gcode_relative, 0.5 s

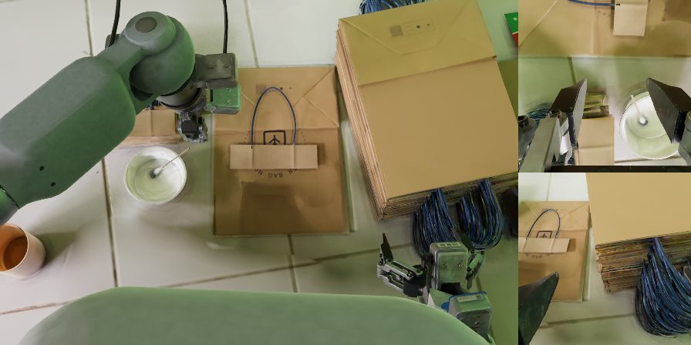R 288 -219 219, 78 10 -61, 14 -99 2, 101. L 468 112 130, 5 -12 -99, -100 -9 -4, 50. Camera 91 3 1196, 27 1 -96, 5 -100 0

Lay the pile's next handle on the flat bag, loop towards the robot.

T2 G91 G1 X7.6 Y99.5 Z-3.9 A6.4 B-1.5 C1.2 S49.4
